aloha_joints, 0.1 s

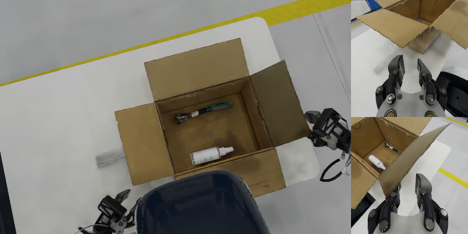R joints -17 10 -6 -105 -30 -21 -22, 350 -394 202, 69 53 -49, 62 -79 1, 33. L joints 13 -18 27 -115 42 14 27, 295 127 142, 56 -77 -31, -80 -59 1, 31. Camera 233 21 1309, 21 -6 -98, -29 -96 0
[0.230, -0.314, 0.471, -2.016, 0.737, 0.238, 0.473, 0.29, -0.288, 0.175, -0.100, -1.827, -0.526, -0.362, -0.388, 0.30]

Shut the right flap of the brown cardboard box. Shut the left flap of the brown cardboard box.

[0.260, -0.450, 0.380, -1.899, 0.687, 0.225, 0.431, 0.29, -0.244, 0.232, -0.021, -2.024, -0.448, -0.309, -0.180, 0.31]
